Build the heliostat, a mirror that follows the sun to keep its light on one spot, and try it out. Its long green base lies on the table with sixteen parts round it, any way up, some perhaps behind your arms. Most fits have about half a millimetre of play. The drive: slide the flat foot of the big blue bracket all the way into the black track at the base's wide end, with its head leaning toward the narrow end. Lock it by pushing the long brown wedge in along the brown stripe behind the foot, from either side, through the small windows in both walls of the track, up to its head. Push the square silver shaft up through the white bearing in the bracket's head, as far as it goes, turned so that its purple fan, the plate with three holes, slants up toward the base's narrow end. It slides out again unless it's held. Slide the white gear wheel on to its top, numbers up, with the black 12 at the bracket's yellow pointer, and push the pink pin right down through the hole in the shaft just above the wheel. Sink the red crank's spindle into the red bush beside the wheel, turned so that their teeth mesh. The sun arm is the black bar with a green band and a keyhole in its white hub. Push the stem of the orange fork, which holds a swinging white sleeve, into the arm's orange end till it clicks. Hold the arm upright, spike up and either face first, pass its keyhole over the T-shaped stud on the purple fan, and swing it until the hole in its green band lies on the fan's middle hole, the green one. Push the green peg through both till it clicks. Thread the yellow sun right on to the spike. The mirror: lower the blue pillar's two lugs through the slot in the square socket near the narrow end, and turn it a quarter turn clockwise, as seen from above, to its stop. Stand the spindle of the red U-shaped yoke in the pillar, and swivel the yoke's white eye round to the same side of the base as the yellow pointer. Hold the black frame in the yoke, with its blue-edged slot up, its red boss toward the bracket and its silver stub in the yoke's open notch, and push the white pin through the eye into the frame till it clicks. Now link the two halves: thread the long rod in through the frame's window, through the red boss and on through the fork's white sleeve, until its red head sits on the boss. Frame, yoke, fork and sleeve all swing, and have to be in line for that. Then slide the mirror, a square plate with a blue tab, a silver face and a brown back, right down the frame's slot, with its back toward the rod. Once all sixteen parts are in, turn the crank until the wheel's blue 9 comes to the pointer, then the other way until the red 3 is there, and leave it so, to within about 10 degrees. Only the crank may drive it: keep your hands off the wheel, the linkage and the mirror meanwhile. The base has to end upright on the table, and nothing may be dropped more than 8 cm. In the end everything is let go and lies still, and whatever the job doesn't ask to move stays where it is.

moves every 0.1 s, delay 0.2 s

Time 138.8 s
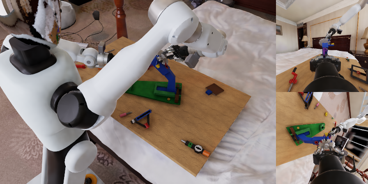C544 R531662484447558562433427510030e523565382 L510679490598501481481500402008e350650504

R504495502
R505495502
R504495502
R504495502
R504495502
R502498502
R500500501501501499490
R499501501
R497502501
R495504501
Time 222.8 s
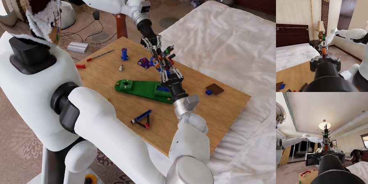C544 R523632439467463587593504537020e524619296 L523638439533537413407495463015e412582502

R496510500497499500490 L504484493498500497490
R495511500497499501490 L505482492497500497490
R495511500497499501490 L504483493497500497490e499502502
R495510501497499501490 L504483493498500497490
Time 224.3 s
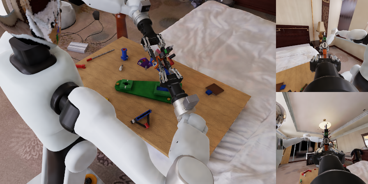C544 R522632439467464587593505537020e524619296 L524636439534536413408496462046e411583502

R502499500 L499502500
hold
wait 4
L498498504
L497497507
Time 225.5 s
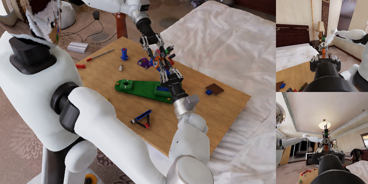C544 R523632439467464587593505537020e524619296 L522636441533536413407495463047e410583503

L499497508
L500498506
L500499503
L500499502
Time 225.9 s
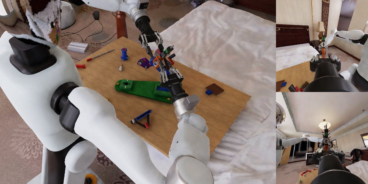C544 R523632439467464587593505537020e524619296 L521635443533536413407495462047e409583503

L501499502
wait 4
L489502511500500500483
L478505520501499501483
L477505523501498501488
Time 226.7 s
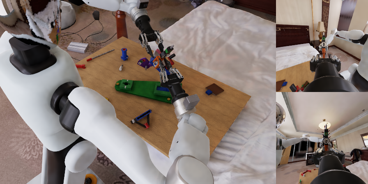C544 R523632439467464587593505537020e524619296 L521635444533536413407495462045e408583504

L475509516e474508510
L472515512501499501500e471511511
L470516511500498502500
L470516509501499502500
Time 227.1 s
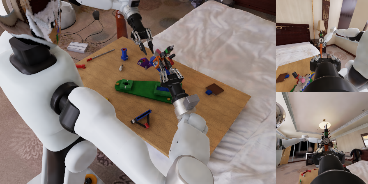C544 R523632439467464587593505537020e524619296 L510640454535539415409495460031e397585507

L470519510502498502500
L470519509502498502500
L482510504e480509504
R498507504498502500490 L483510504501499501500e479511504
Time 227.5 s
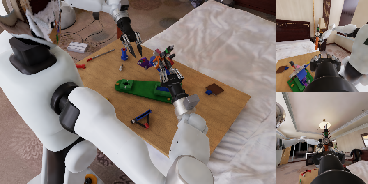C544 R523632439467464587593505537020e524619296 L497647458536542417410493457031e386587509

R497513509496503499490 L476514506501498501500
R493517510496503499490 L470519509502497502500
R495511506 L482511504
R492516509496503500490 L483510504501498501500
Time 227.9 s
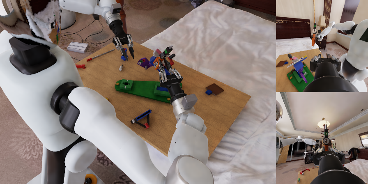C544 R523636442471468590595504532020e524620297 L489653462538545419411492454031e376590510

R492526516493506499490 L476515507502497501500
R487530518492506500490 L470519510502497502500
R490518510495503501490 L482511504
R490518510495503500490 L483510504502498501500e480511498
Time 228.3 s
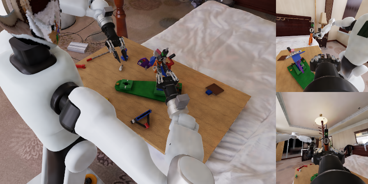C544 R521645448478476595597505524020e525621298 L480659465540548422413492451031e366593509

R492527516493506499490 L477515507503497502500e471514496
R487531519492506500490 L473516508503496502500
R489520512495503500490 L483510504
R490519511495503500490 L482510504502498501500
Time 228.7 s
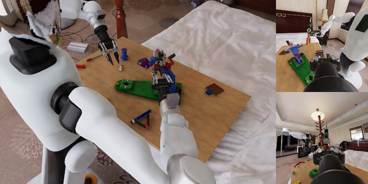C544 R519655454486485598599506515020e527624300 L471665469541553426416492447031e356597507

R492527516493506499490 L476515507503497502500
R487531519492506499490 L472517509503496502500
R489520512495503500490 L482510504502498501500
R489519511495503500490e502519507 L483510504502498501500e478517492
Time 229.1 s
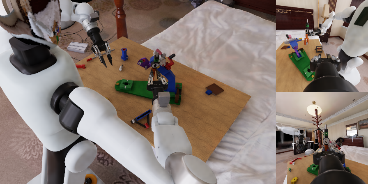C544 R517665460494494600600505507020e529630303 L462671472543557430418492443031e346601504

R491527516493506499490e503525511 L477515507504497502500e471523488
R487529519493506499490 L473517508504495502500
R490518512495503499490 L483509503502497501500
R490519511495504500490 L483509503502498501500
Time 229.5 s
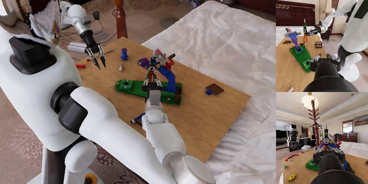C544 R515675466502503600600503498020e531638308 L453677476544562436421493439031e336609500

R491526516493506499490 L477515507505497502500
R485530519492506499490 L473517508504495503500
R490518512495504499490 L483509503502497501500
R492514515497502500490 L484510504503497501500
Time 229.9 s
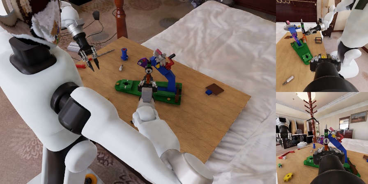C544 R512684472511513599599501489020e533647315 L444683479545567441425493434031e326618493

R496516523496503499490 L476515508505496503500
R496518528495504499490e497533528 L473516509505495503500
R498509516497502499490e496521516 L486507504503497501500
R499502505 L487508504503497501500
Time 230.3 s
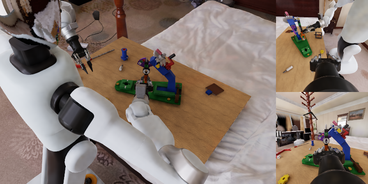C544 R510691481515519597599499484020e533656323 L434690483545573448429494430031e318629485

L477515509506496503500e485514476
L473517509506494503500e483512471
L484509504503497502500
L484509504503497502500
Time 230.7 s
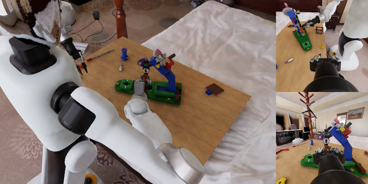C544 R510692482516519597599499484020e532660326 L426696486545578457434497425031e313637476

L478514508505495504500
L478514507505495504500
L484510505504497503500e491491485
L490510502503497502500e492484491
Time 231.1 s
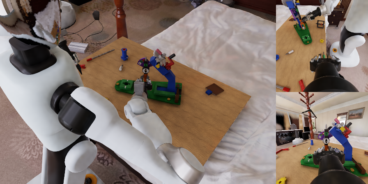C544 R510692482516519597599499484020e532660326 L418701489543583464439498421031e309639468

L493512500502498502500
L495511499502500501500
L497509499502500501500
L498507498e498491498
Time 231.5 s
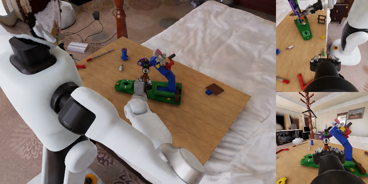C544 R510692482516519597599499484020e532660326 L414705491542585469441499419031e306636465

L498507498501499500500e498489499
L497507500
L498506499501500501500
L499505500
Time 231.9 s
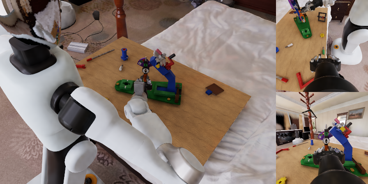C544 R510692482516519597599499484020e532660326 L413709490542586470442500418031e305634464

L500502498
hold
hold
hold
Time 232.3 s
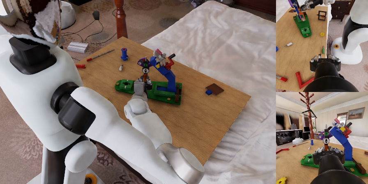C544 R510692482516519597599499484020e532660327 L413710490541586471442500418031e305634464

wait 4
R499501501498503501490
R499501503495505502490
R497498506497503502490
R500495508
R502498507
R503499507
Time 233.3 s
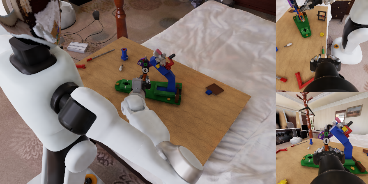C544 R509692484519524595598500480020e532662330 L413710490541586471442500418031e305634464

R503499508
R500500500
R500500500
hold
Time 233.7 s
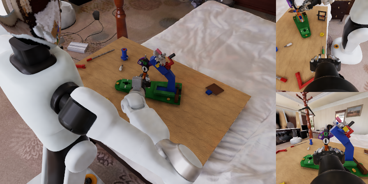C544 R510692486520524595598500480020e532663331 L413710490541586471442500418031e305634464

hold
hold
R501500503
R502499506
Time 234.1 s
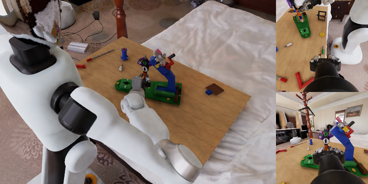C544 R510692486520524595598500480020e532664332 L413710490541586471442500418031e305634464

R502499507
R500500500
R500500500
hold
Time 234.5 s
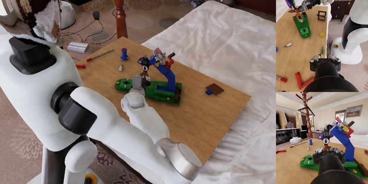C544 R510692487520524595598500479020e532664333 L413710490541586471442500418031e305634464

hold
hold
hold
R502499500499500493490
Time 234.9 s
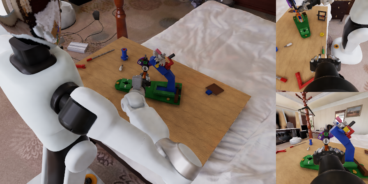C544 R510692487520524595598500479020e533664333 L413710490541586471442500418031e305634464

R505499499497500485490
R505499499497499483490
R506498499497499483490
R508497499497500482490
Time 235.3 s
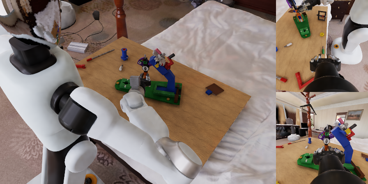C544 R511692487523524594597483481021e533664334 L413710490541586471442500418031e305634464

R510497499497501482490
R512496498497501481478
R514495498497502481477
R515495498498502481476e501500503
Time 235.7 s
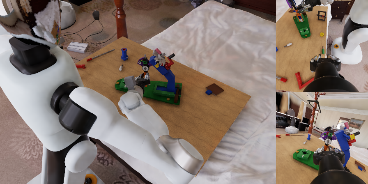C544 R511692487526522594590459485025e534663337 L413710490541586471442500418031e305634464

R517495498498502481476e501499502
R518494498498503480475
R519492499498503480490
R518493499499503487472
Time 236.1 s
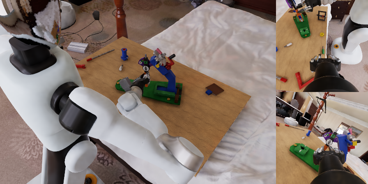C544 R511691486529520594580441488028e535662338 L413710490541586471442500418031e305634464

R517494499500503493471
R516494500501503495471
R516494500501503496471
R516494499501503496490
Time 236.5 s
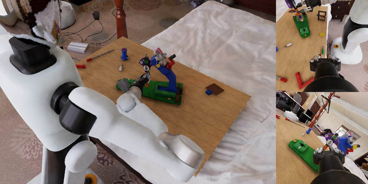C544 R512691486531519593572432489030e536661339 L413710490541586471442500418031e305634464

R516494499501503496490
R516494499501503496490
R516494499501503496490
R512496500501503499490
R509497500502503502490
R507498500502503503490
R505499499501503503490
R503500499501503507490
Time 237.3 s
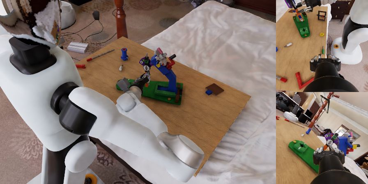C544 R512691487531519593574434488031e536662339 L413710490541586471442500418031e305634464

R501500500502504510490e499502502
R502500500503505512490e498504502
R502500500503505513473
R502500499503505514474
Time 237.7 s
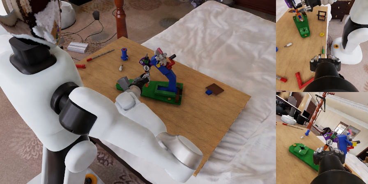C544 R512691487533521592582446483027e534664340 L413710490541586471442500418031e305634464

R502501499503505514475
R502501499503506513476
R503502499503506513477
R503502499503505514478
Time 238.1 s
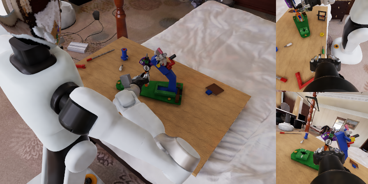C544 R512691487535523591590464475023e532667340 L413710490541586471442500418031e305634464

R503503498503505514490
R503503498503506514490
R503504498502506514490
R503504498501504508490
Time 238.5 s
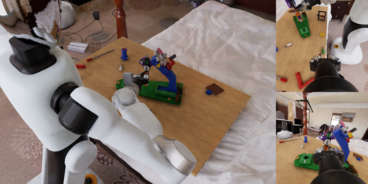C544 R512691487536526590593485467021e530671340 L413710490541586471442500418031e305634464

R503503498
R503503498
R503503498
R503503498
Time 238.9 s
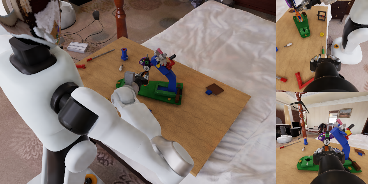C544 R512691487537527589593492464020e529672340 L413710490541586471442500418031e305634464

R503503498
R503503498
R502503499
R502503499
R502503499
R502503499
R502501499497500501490
R501500498495500503490
R500499498495500503490
R500498499496500503490
R500498500498500502490
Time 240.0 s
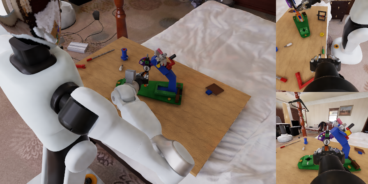C544 R512691486535533588593494465020e529672341 L413710490541586471442500418031e305634464

R501498500
hold
hold
hold
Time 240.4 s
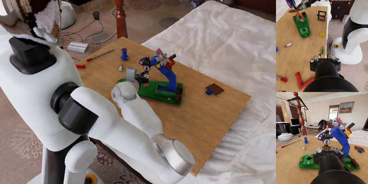C544 R512691486535535587593495465020e530672341 L413710490541586471442500418031e305634464

R499498501
R497497501
R497498501
R497498501
R498498501
R498498501
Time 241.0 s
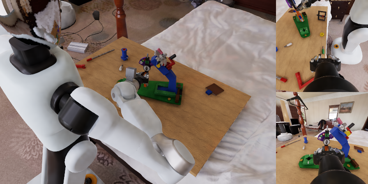C544 R512691486535536587593494464020e530672342 L413710490541586471442500418031e305634464

R497498501
R498498501
R498498501
R498499501
R498499501
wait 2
R500500502
R500500503
R501500504
R501500504
R501500504
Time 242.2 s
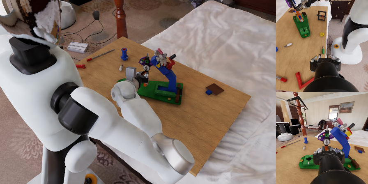C544 R512691487535535587593494465020e529672342 L413710490541586471442500418031e305634464

R501500504
R501500504
R501500504
R501500503
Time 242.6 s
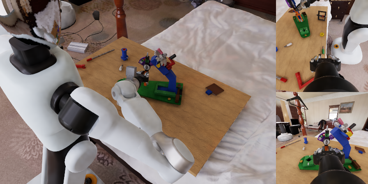C544 R512691488535535587593494465020e530672343 L413710490541586471442500418031e305634464

Re503497504
Re503497503
hold
hold
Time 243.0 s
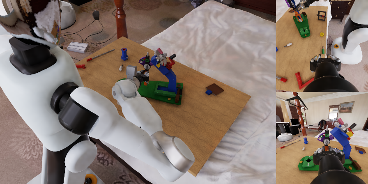C544 R512691489535535587593494465020e530672344 L413710490541586471442500418031e305634464

R500500499
R500500498
hold
hold
hold
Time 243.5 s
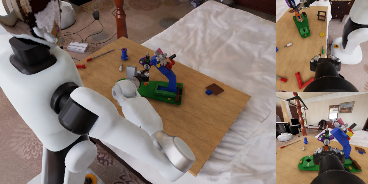C544 R512691489535535587593494465020e530672344 L413710490541586471442500418031e305634464

hold
R502500499498499493490
R505500499496499486490
R505499499495499483490
R505499499495499483490
R505499499495498484490
